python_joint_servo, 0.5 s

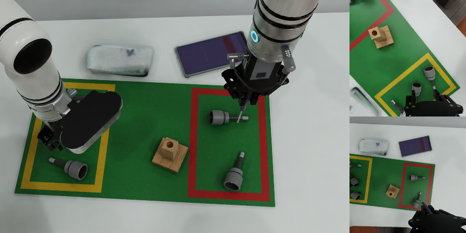R joints 78 75 -127 -73 90 98 52, 366 -139 239, -1 2 -100, 2 -100 -2, 10. L joints -66 -90 136 63 -71 -80 87, 392 168 93, 6 7 -100, -70 72 0, 46. Camera 100 -4 763, 42 -4 -91, -9 -100 0
right.servo_j([1.355, 1.315, -2.216, -1.267, 1.568, 1.713, 0.913])
right.gripper.move(0.010)
left.servo_j([-1.145, -1.577, 2.373, 1.107, -1.233, -1.395, 1.510])
left.gripper.move(0.046)

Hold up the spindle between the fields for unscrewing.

right.servo_j([1.362, 1.320, -2.225, -1.260, 1.562, 1.723, 1.420])
right.gripper.move(0.000)
left.servo_j([-1.171, -1.582, 2.374, 1.054, -1.242, -1.381, 1.625])
left.gripper.move(0.047)
